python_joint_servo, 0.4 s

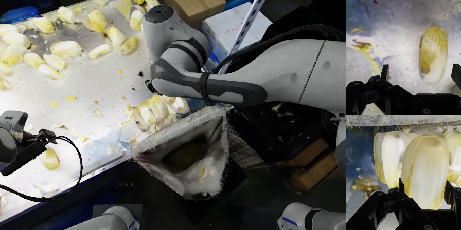R joints 28 40 26 -76 -18 112 31, 503 165 207, 1 0 -100, -43 90 0, 53. L joints 19 -10 26 -156 8 147 1, 285 642 127, 0 -1 -100, -62 78 0, 88. Camera 132 140 830, 38 -1 -92, -2 -100 0
right.servo_j([0.492, 0.701, 0.456, -1.324, -0.312, 1.953, 0.542])
right.gripper.move(0.053)
left.servo_j([0.339, -0.174, 0.458, -2.727, 0.135, 2.558, 0.019])
left.gripper.move(0.088)

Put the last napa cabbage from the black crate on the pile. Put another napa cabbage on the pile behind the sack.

right.gripper.move(0.013)
left.servo_j([0.354, -0.150, 0.492, -2.702, 0.120, 2.560, 0.073])
